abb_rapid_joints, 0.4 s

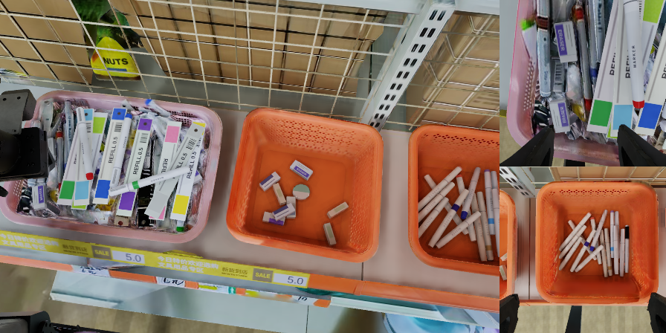R joints -13 74 90 -79 -7 -12, 272 -353 298, 46 1 -89, 1 -100 -1, 90. L joints 10 77 67 -67 1 -4, 263 353 170, 22 2 -98, 24 -97 3, 43. Camera 53 -14 803, 37 5 -93, 13 -99 0
T_ROB_R: MoveAbsJ [-13.0,74.2,90.2,-79.4,-6.7,-12.1], vmax, fine, tool0;
T_ROB_R: g_MoveTo 89.6;
T_ROB_L: MoveAbsJ [9.8,77.2,66.9,-67.0,0.9,-4.1], vmax, fine, tool0;
T_ROB_L: g_MoveTo 43.4;

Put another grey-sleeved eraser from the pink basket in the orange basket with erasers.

T_ROB_L: MoveAbsJ [13.8,78.0,63.5,-67.8,-2.1,-7.4], vmax, fine, tool0;
T_ROB_L: g_MoveTo 32.9;
